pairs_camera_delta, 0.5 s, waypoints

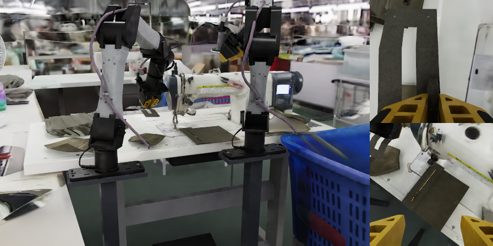R 147 -225 1281, -54 62 56, 58 -21 79, 50. L -137 -68 1377, -26 76 59, 87 -9 49, 9. Camera 418, 0 -96 -27

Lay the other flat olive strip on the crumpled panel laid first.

R: position x=+0 y=+0 z=+1 rotation rx=-0.1 ry=+0.0 rz=+0.0 grip=+1 | L: position x=+12 y=+34 z=-57 rotation rx=+4.6 ry=-3.6 rz=-0.5 grip=-9
